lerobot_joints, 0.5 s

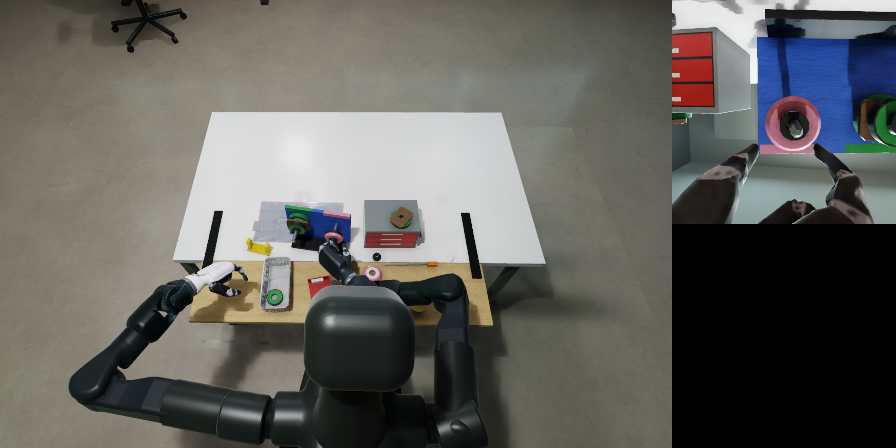R joints -75 -21 94 2 -93 24 34, 531 59 143, 96 -10 -26, 10 99 0, 48, tips 8 84 176, 8 150 189, -5 90 119, -23 94 124, -42 95 121. L joints -27 87 -31 -17 -21 7 -20, 368 327 174, -15 -48 -87, 97 -24 -4, 37, tips -14 107 165, -14 168 173, 1 110 113, 22 112 112, 38 116 113. Camera -89 12 1257, 53 4 -85, 4 -100 -1
{"right_j1.pos": -75.1, "right_j2.pos": -20.6, "right_j3.pos": 94.0, "right_j4.pos": 1.6, "right_j5.pos": -93.4, "right_j6.pos": 23.8, "right_j7.pos": 34.0, "right_grip.pos": 52, "right_thumb_x.pos": 8.0, "right_thumb_y.pos": 84.1, "right_thumb_z.pos": 175.6, "right_index_x.pos": 8.2, "right_index_y.pos": 150.0, "right_index_z.pos": 189.4, "right_middle_x.pos": -4.5, "right_middle_y.pos": 90.0, "right_middle_z.pos": 119.5, "right_ring_x.pos": -23.4, "right_ring_y.pos": 94.1, "right_ring_z.pos": 124.4, "right_little_x.pos": -42.0, "right_little_y.pos": 95.4, "right_little_z.pos": 121.2, "left_j1.pos": -27.4, "left_j2.pos": 86.7, "left_j3.pos": -31.2, "left_j4.pos": -17.0, "left_j5.pos": -20.5, "left_j6.pos": 7.0, "left_j7.pos": -19.9, "left_grip.pos": 40, "left_thumb_x.pos": -13.9, "left_thumb_y.pos": 107.1, "left_thumb_z.pos": 165.0, "left_index_x.pos": -13.8, "left_index_y.pos": 168.2, "left_index_z.pos": 173.0, "left_middle_x.pos": 1.0, "left_middle_y.pos": 109.8, "left_middle_z.pos": 112.6, "left_ring_x.pos": 21.6, "left_ring_y.pos": 111.8, "left_ring_z.pos": 112.4, "left_little_x.pos": 37.8, "left_little_y.pos": 115.5, "left_little_z.pos": 112.8}

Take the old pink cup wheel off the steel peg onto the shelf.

{"right_j1.pos": -68.0, "right_j2.pos": -15.8, "right_j3.pos": 87.3, "right_j4.pos": 6.1, "right_j5.pos": -104.2, "right_j6.pos": 18.5, "right_j7.pos": 37.7, "right_grip.pos": 49, "right_thumb_x.pos": 8.0, "right_thumb_y.pos": 84.0, "right_thumb_z.pos": 175.6, "right_index_x.pos": 8.2, "right_index_y.pos": 150.0, "right_index_z.pos": 189.4, "right_middle_x.pos": -4.5, "right_middle_y.pos": 90.0, "right_middle_z.pos": 119.5, "right_ring_x.pos": -23.4, "right_ring_y.pos": 94.1, "right_ring_z.pos": 124.4, "right_little_x.pos": -41.9, "right_little_y.pos": 95.4, "right_little_z.pos": 121.0, "left_j1.pos": -27.4, "left_j2.pos": 86.7, "left_j3.pos": -31.2, "left_j4.pos": -17.0, "left_j5.pos": -20.6, "left_j6.pos": 7.0, "left_j7.pos": -19.9, "left_grip.pos": 45, "left_thumb_x.pos": -13.9, "left_thumb_y.pos": 107.9, "left_thumb_z.pos": 164.9, "left_index_x.pos": -13.8, "left_index_y.pos": 167.6, "left_index_z.pos": 173.0, "left_middle_x.pos": 1.0, "left_middle_y.pos": 109.8, "left_middle_z.pos": 112.6, "left_ring_x.pos": 21.6, "left_ring_y.pos": 111.8, "left_ring_z.pos": 112.3, "left_little_x.pos": 37.8, "left_little_y.pos": 115.5, "left_little_z.pos": 112.7}
